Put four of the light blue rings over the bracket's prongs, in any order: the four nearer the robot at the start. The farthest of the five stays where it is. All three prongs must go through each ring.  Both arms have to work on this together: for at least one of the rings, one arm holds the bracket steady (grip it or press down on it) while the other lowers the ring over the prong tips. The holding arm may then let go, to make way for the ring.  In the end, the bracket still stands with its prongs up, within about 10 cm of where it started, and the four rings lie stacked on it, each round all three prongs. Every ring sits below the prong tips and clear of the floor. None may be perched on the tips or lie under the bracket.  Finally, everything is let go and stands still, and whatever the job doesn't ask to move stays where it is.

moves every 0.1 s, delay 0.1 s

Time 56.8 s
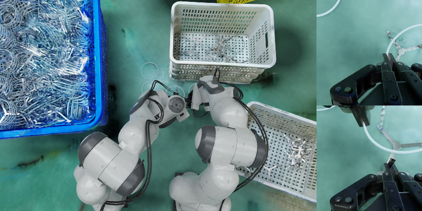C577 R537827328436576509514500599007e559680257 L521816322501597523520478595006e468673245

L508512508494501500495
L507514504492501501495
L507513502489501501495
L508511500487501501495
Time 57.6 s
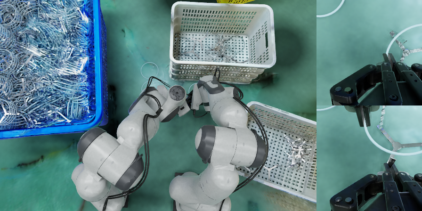C577 R537827328436576509514500599006e559680257 L521816322499600507520493598006e467674248

L509513502495501499495
L509514501496501499495
L508513501496501499495
L508513501496501499495
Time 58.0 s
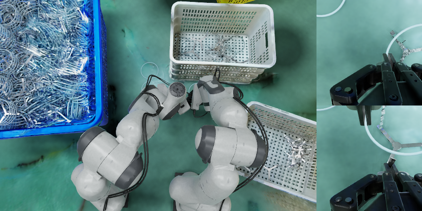C577 R537827328436576509514500599006e559680257 L521816322500600505520496598006e467675249

L507512501496500500495
L506510500
L505506499
L504502498
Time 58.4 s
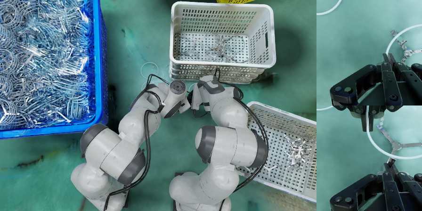C577 R537827328436576509514500599006e559680257 L522820323499600501520499598005e468676252

L504497498
R499501498 L503494498
R498501498 L502493498
R498501498 L502493498
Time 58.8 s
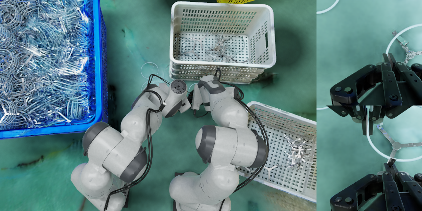C577 R538827329436576510514500599006e560680257 L523821323499600500520500598006e469677253

R498501498 L502493498
R498501498 L501492500
R497501498 L499490503
R497501498 L499483503
R497501498 L499477503
R496501498 L499473502502500499495
R496501498 L499471501
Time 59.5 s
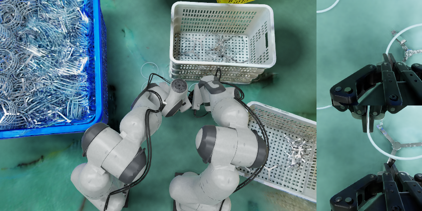C577 R538827329436576510515499599006e560680257 L523817323499600500521500598006e468676251

R496501498 L500478498505500499495
R496501498 L500486495506500500495
R496501498 L497496492507500501495
R496501498 L493502493508499502495
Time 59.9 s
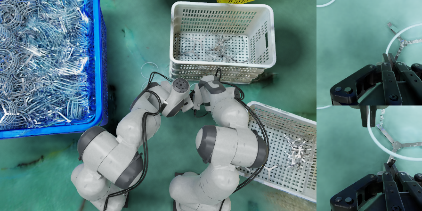C577 R538827329436576510515499599006e560680257 L526812322501600502522497598006e467674249

R496501498 L491504496507498501495
R496501498 L490503498507498501495
R496501498 L490502499508498501495
R496501498 L489501501507498501495
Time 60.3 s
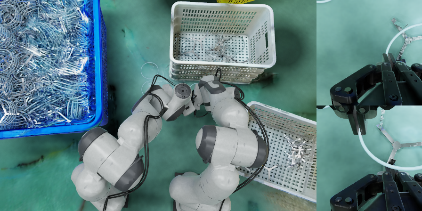C577 R538827329436576510515499599006e560680257 L528813320500600506523494597006e467674248

R496501498 L489499501506497500495
R496501498 L488498503505497500495
R496501498 L487497504505498500495
R496501498 L487497504505498501495
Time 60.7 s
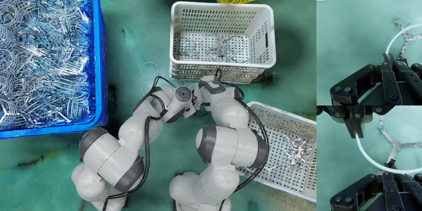C577 R538827329436576510515499599006e560680257 L528814319501600508522492597006e467674247

R496501498 L487497504504498501495
R496501498 L490498502503498501495
R496501497 L494498501
R496501497 L497499500
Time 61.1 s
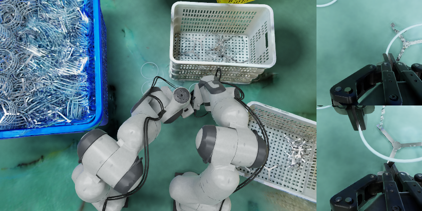C577 R538827329436576510515499599006e560680257 L525813320500599511521489597006e467673246

R496501497
R496501497
R496501497
R496501497
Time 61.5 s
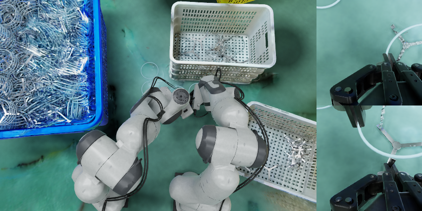C577 R538827329436576510514499599006e560680257 L525813320500599512521488597005e467673246

R496501497
R496501497
R496501497
R496501497
R496501497
R496501497
R497501497
R497501497
R497501497
R497501497
R497501497
R497501497
R497501497 L501506502501500499495
R497501497 L502510503502501498495
R498501497 L502513503
R498501497 L500515501
R498501497 L499514500
R498501497 L498511500
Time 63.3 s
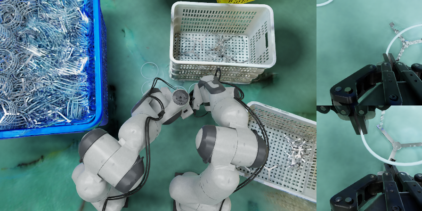C577 R538827329436576510514499599006e560680257 L526816321501599513521487597005e468674247

R498501497 L498508504
R498501497 L499505507
R498501497 L499503511
R498501497 L500501513
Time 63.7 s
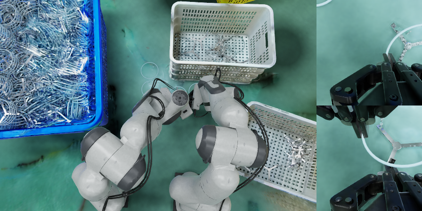C577 R537827329436576510514499599006e560680257 L525818321501599513521487597005e469675248

R498501497 L500501514
R498501497 L500502512
R498501497 L500503509498501500495
R498501497 L500503506496501500495
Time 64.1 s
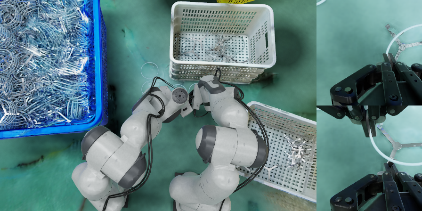C577 R537827329436576510514499599006e560680257 L525818324501599514520486597005e469676249

R498501497 L501504504494501500495
R498501497 L501505502492501500495
R498501497 L501504501489501500495
R499501497 L501503499487500500495
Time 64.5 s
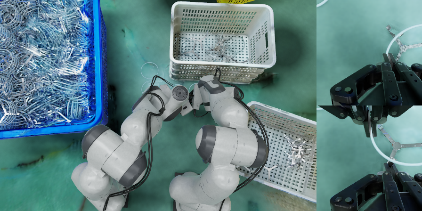C577 R537827329436576510514499599006e560680257 L525819324500600509521491597005e469676251

R499501497 L502502498485500500495
R499501497 L502501496484500500495
R499501497 L503501497488501499495
R499501497 L503502498492501499495
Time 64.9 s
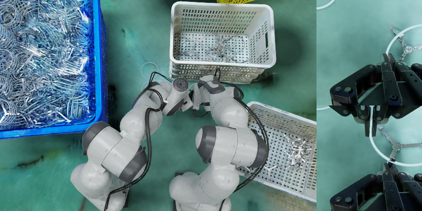C577 R537827329436576509514499599006e560680258 L524818324499600497520503598005e469678254

R499501497 L503502498495501498495
R499501497 L503502497496501498495
R499501497 L503501497496500498495
R499501497 L503501497496500499495
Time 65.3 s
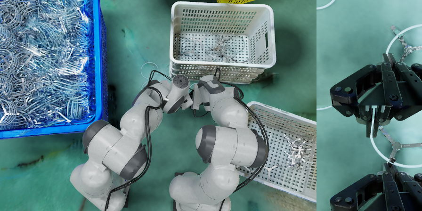C577 R537827329436576509514499599006e560680258 L525819324499600495520505598005e469678255

R499501497 L502500497497500499495
R499501497 L502500498
R499501497 L502500498
R499501497
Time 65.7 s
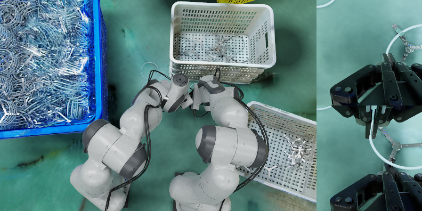C577 R537827329436576509514499599006e560680258 L525819323500600493520507598005e469679256

R499501497
R499501497
R499501497
R499501497
R499501497499500500520
R499501497499500500520
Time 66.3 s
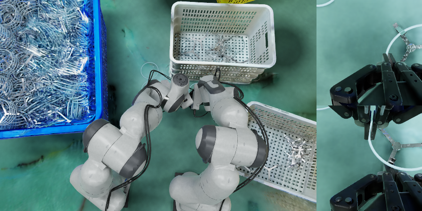C577 R537827329436576509514499599007e560680258 L525819323500600492521507598005e469679256

R499501497499500500519
R501498499500500499509
R500500500500500500500
hold
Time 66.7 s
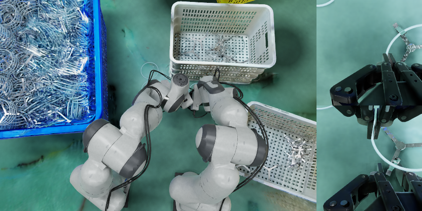C577 R536828328436576508514501599027e560681258 L525819323500600492521507598005e469679256

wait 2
R506493499
R512485498
R519478498
R525470497
R524460496 L499501500499500500495
R518452495 L497502500
R514443489499502501500 L498507500
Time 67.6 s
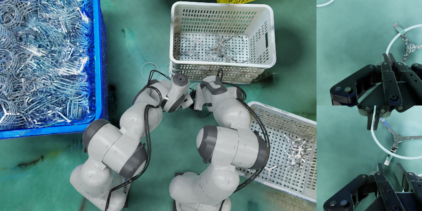C577 R543825328437577508513500599027e560678255 L525819323500600492520508598005e469679256

R512438483498503500500 L498511500
R511434476498504498500 L498515500
R508445477498504499500 L499513501
R508446471498505498500 L500514502
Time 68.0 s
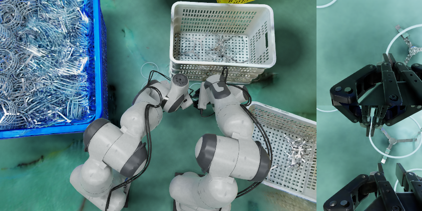C577 R546813326439579509515500599027e557673246 L524822322499600491520509598005e469680257

R508448466497507496500 L502514504
R509446461496508495500 L502514505
R507452466497507496500 L503512505
R506450464497507496500 L503511505
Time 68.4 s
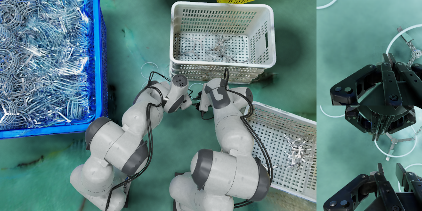C577 R548804321443582511520501598027e553667235 L524824322499600490520510598005e470681258

R507450462496508495500 L503509505
R509448459496509494500 L502509505
R507455464497508496500 L502507505
R505453463496506497500 L502507504
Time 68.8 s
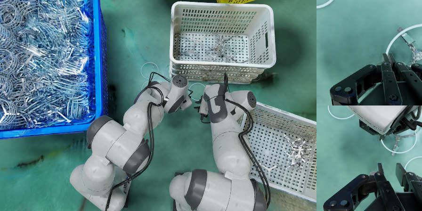C577 R551793313450586512527502596027e547663220 L524826322499600490520510598005e471682259

R504453460495505498500 L502506504
R504450458494504497500 L502506505
R503458464495504498500 L502506505
R499457463495500501500 L502505505
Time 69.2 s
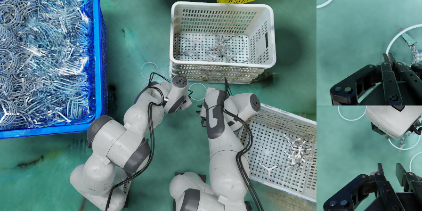C577 R552783306453588509529506596027e542662207 L524827322499600490520510598005e471682259

R495457460494496504500 L502504504
R494455457493493505500 L502504504
R497462466494494504500 L502503504
R503459468499495506500 L502503503500501499514
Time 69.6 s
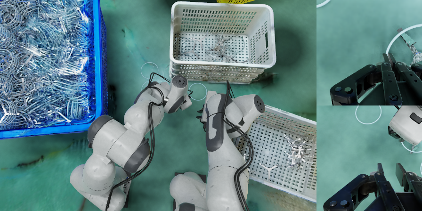C577 R549775297450586502523511597027e538663198 L524827322499600491520509598005e471683260

R508457467504496507500 L501502502500501499513
R512453463508495509500 L501501501500500500512
R510461469507496507500
R510460468509497508500
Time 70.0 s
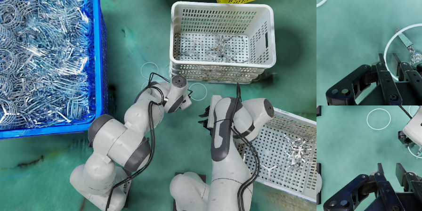C577 R551766291444583502518510598027e536664192 L524828323500600491521509597019e471683260

R510460466511497509500
R509465468510497509500
R507473474508498506500 L501493498
R502482480505499503500 L501485498
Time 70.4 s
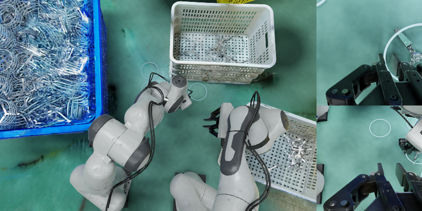C577 R555756284437577508515502599027e535666185 L525828323500600491521509597019e471683260

R498489485 L500470496
R496492486 L498457494
R497492487 L496451491
R497492487 L504448492
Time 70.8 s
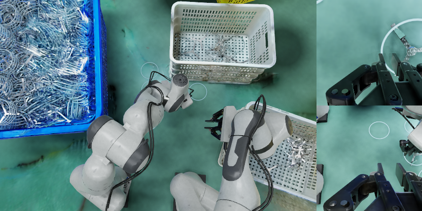C577 R555756283436577509515500599027e533667182 L526822324501600492522508597019e470681258

R499493489 L513450494500497501500
R500494492 L514460494500496501500
R500497495 L523476498501495502500
R500499498 L530491501502494502500
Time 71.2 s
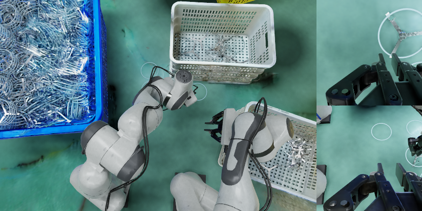C577 R555753281436576510514499599027e532668180 L532810325502600493520506598019e468678254

L534501504502493503500
R500502501 L539508508502493503500
R501501502 L541512513503493504500
R501501502 L539513515503494504500
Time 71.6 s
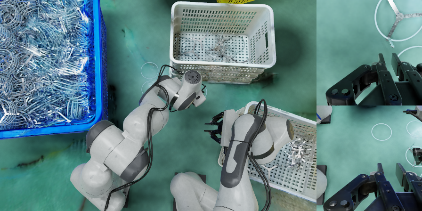C577 R554753280436576510514499599027e531668179 L542809325504600495515504599019e472680254

R501501502 L536520516503494504500
R501501502 L530525515502495505500
R501501502 L524527514502495505500
R501501502 L517524513502496505500
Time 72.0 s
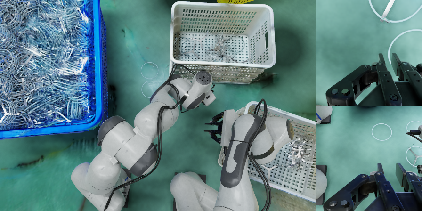C577 R554754280436576510514499599027e531668179 L554816328503600497510502600019e479687259

R501500502 L510521511502497504500
R501500502 L504517509503498504500
R501499502 L501515508503498504500
R501499502 L499512507503498503500
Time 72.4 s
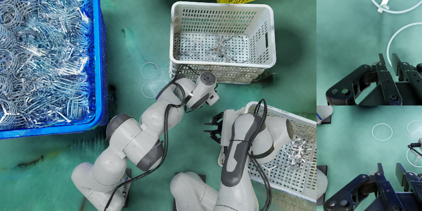C577 R554754280436576509514500599027e532668180 L557822329502600497508503600019e483693262

R501498502 L500510507503499503500
R501499502 L499510506503499503500
R501499502 L500509506503499503500
L500510506503499502500
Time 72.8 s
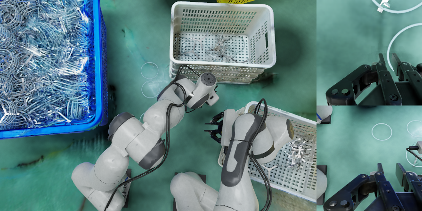C577 R555754280436576510514500599027e532668180 L558825329502600497507503600019e484695263

L499508506503499502500
L499505506503499502500
L498502506503499503500
L498500506503499503500
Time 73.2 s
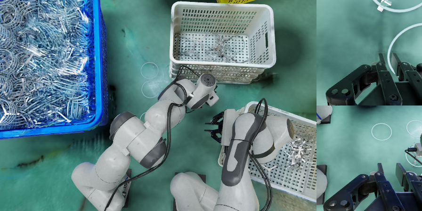C577 R555754281436576509514500599027e532668180 L558827330502600497507503600019e485696264

L498499505503499503500
L497499505503499503500
L498500503503499502500
L499500502
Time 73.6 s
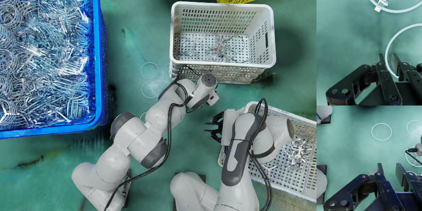C577 R555754281436576509514500599027e532668180 L558827331500600499507501600019e485696263

hold
hold
hold
hold
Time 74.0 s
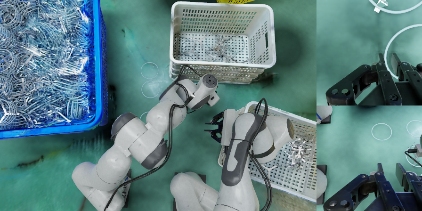C577 R555754281436576509514500599027e532668180 L558827331499600500506500600019e486696263

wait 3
L500503499
L501506500
L501506500
L501506500
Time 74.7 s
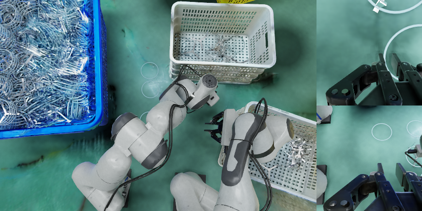C577 R555754281436576509514500599027e532668180 L558828331500600500506500600019e486697263

L502505501
L502504501
L502504501
L502504501
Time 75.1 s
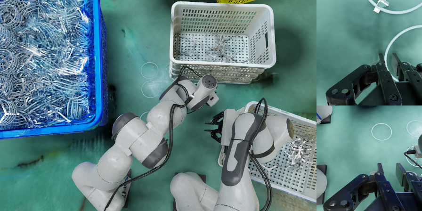C577 R555754281436576509514500599027e532668180 L558829331500600500506500600019e486697263

L502504501
L502504501
L502505501
L502506501
L502507501
L502509501
L502510501
L500500500
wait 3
L500502500
L500504500
L500504500500500500482
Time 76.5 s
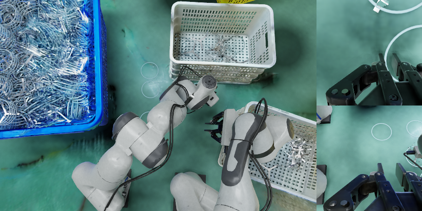C577 R555754281436576509514500599027e532668180 L558830331500600500506500600019e487698263

L500504500500500500482
L500504500500500500485
L500504499
L500504499
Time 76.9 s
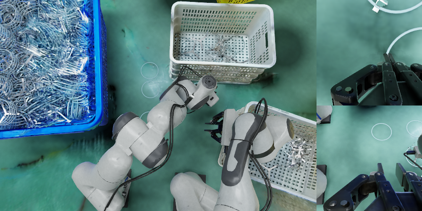C577 R555754281436576509514500599027e532668180 L558830331500600501506499600003e487698264

L500504499
L500504499
L500504499
L500504499
L500504499
L500504499
L500495499
L500487499
L498466499
L497445498
L484430493502500500497
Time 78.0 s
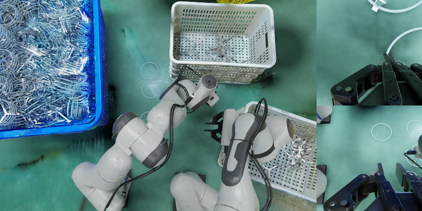C577 R555754281436576509514500599027e532668180 L559828332500600501506499600003e486697263

L469422487504500501497
L467438484503500501497
L455457477504500501497
L448474474505499501497
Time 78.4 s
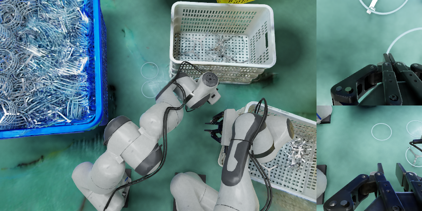C577 R555754281436576509514500599027e532668180 L555811332501600506507494600003e480687257

L444484473507499501497
L441489473508499500497
L444490473508500499497
L449489474508500499497
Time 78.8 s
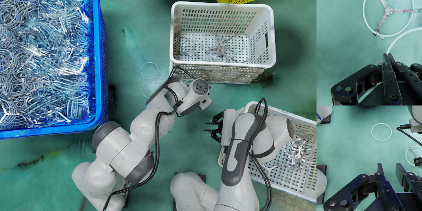C577 R555754281436576509514500599027e532668180 L542811328500599514506486599003e474679251

L456488476507500499497
L466492479505500499497
L474495482504500499497
L480497485
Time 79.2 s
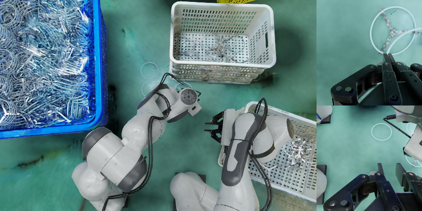C577 R555754281436576509514500599027e532668180 L532812324500598519507481598003e469675248

L484498488
L487497490
L488496491502500499497
L489496492
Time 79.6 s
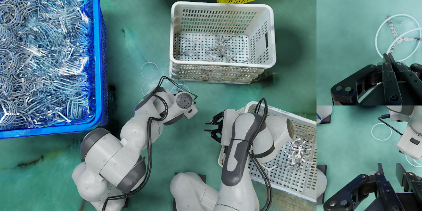C577 R555754281436576509514500599027e532668180 L529814323501598520507480598003e469674247

L489496492502499499497
L490495493
L492493494
L494492494
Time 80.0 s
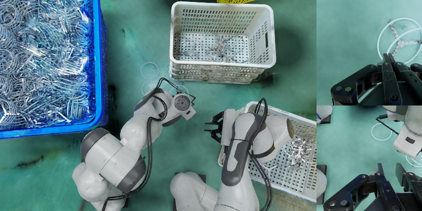C577 R555754281436576509514500599027e532668180 L527816322501598521506479598003e469674247

L495491495
L495491495
L495491495
L496492496
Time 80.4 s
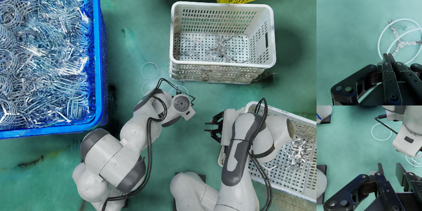C577 R555754281436576509514500599027e532668180 L527816322501598522506478597003e468674246

L498494497
L499496498
hold
hold
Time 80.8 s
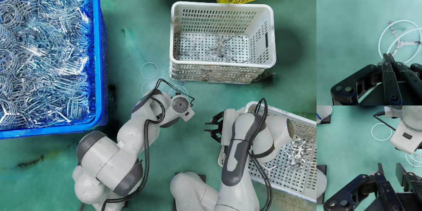C577 R555754281436576509514500599027e532668180 L526813320502598522506478597003e467672245

L500502501
L501502501
L501502501
L501502501
L501502501
L501502501
L501502501
L501502501
L501502502
L501502502
L501502502
L501501502
L501501502
